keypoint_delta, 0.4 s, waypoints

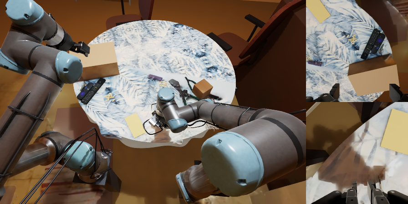R 71 918 427, 0 100 0, -72 0 70, 22. L -317 527 580, 3 88 47, -100 1 6, 87. Camera 952, 2 84 54, 100 -3 0

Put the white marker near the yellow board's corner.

R516489562500501508500500493
